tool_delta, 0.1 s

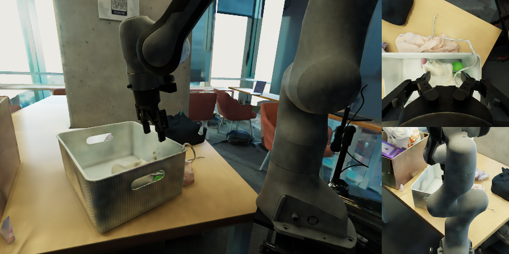R -108 223 603, 13 98 12, 67 0 -74, 80. Camera 415, 1 30 95, 100 -5 0

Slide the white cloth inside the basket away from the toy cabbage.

R499499510500500500500
